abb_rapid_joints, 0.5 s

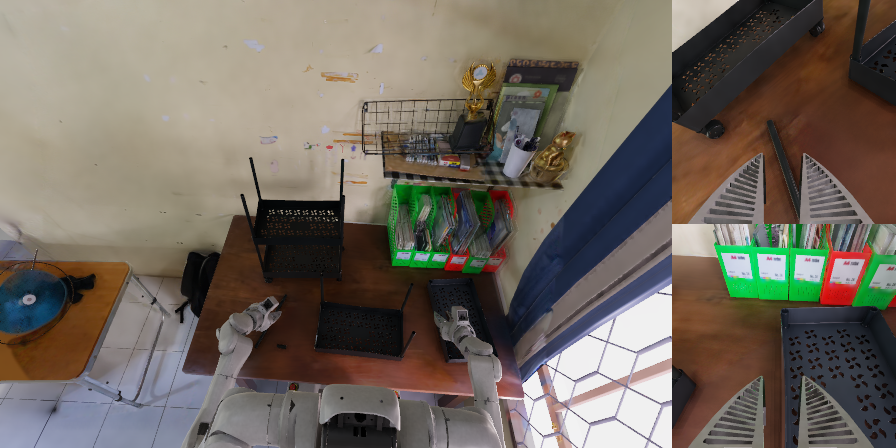R joints -92 -21 15 -116 13 -51 16, 497 -367 92, 70 8 -71, 11 -99 0, 39. L joints 91 26 -6 -117 25 41 -48, 473 310 83, 57 -18 -80, -62 -73 -28, 39. Camera -103 43 1389, 62 3 -78, 7 -100 2
T_ROB_R: MoveAbsJ [-92.4,-21.2,15.4,-115.9,13.5,-51.1,16.4], vmax, fine, tool0;
T_ROB_R: g_MoveTo 39.1;
T_ROB_L: MoveAbsJ [91.3,25.9,-6.4,-117.3,25.2,40.6,-48.4], vmax, fine, tool0;
T_ROB_L: g_MoveTo 39.1;

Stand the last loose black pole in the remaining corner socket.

T_ROB_R: g_MoveTo 40.1;
T_ROB_L: MoveAbsJ [82.9,13.6,-11.3,-107.6,20.7,53.7,-46.2], vmax, fine, tool0;
T_ROB_L: g_MoveTo 40.4;
